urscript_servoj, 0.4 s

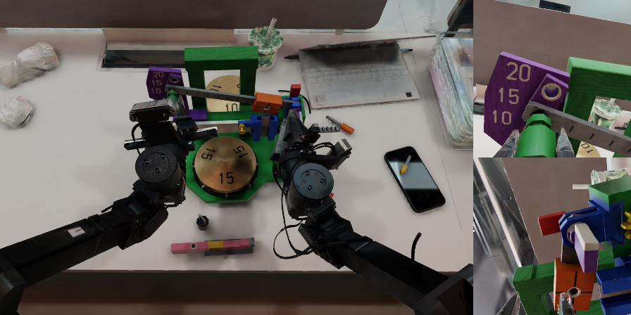R joints 37 101 53 47 28 105, 448 -64 237, 99 17 -2, -7 26 -96, 27. L joints -32 93 49 47 -41 -9, 441 154 261, 99 15 -1, 15 -97 20, 24. Camera 17 -5 862, 48 4 -88, 11 -99 1
servoj([0.6495, 1.7569, 0.9321, 0.8224, 0.4911, 1.8391]) # right
rq_move(178) # right
servoj([-0.5662, 1.6198, 0.8600, 0.8118, -0.7237, -0.1565]) # left
rq_move(187) # left

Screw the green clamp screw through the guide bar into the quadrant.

rq_move(179) # right
servoj([-0.5694, 1.6359, 0.8748, 0.8249, -0.7318, 0.7466]) # left
rq_move(232) # left
